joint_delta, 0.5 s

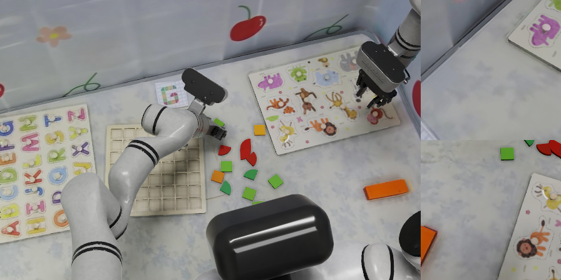R joints 52 68 -119 -34 -90 -92 59, 374 -380 132, -6 16 -98, 94 35 0, 30. L joints -70 -117 123 37 118 48 -169, 449 -57 20, 28 -37 -89, -79 -61 0, 35. Camera -47 97 1212, 36 -11 -93, -28 -96 0

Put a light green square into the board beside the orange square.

R500500500500500500500499 L487486498464489483519492
